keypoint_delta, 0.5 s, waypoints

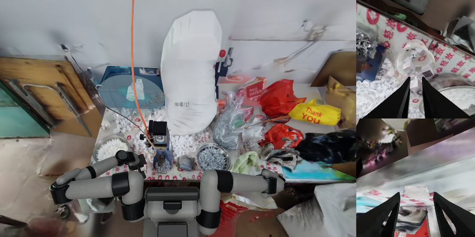R 631 1278 421, 26 88 40, -88 4 48, 52. L -217 1165 434, -4 100 9, -91 0 -41, 17. Camera 1302, 2 83 56, 100 -3 0

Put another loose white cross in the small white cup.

R492474493502502497494502501 L499501502503500501494500498
